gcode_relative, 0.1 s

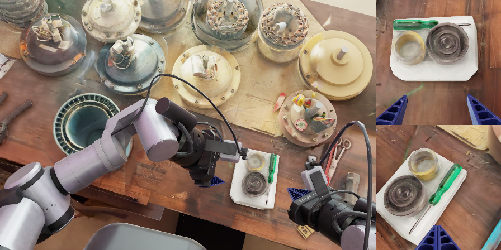R 357 -265 87, 44 52 -73, 63 -76 -16, 3. L 377 -100 88, 2 -61 -79, -100 -3 0, 66. Camera 108 -70 1223, 30 7 -95, 22 -98 0

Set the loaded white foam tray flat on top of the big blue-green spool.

T1 G91 G1 X-0.1 Y-0.2 Z-0.8 A0.0 B0.0 C0.0 S3.0
T2 G91 G1 X-0.9 Y-1.1 Z-2.2 A-0.1 B-0.2 C-0.9 S65.7
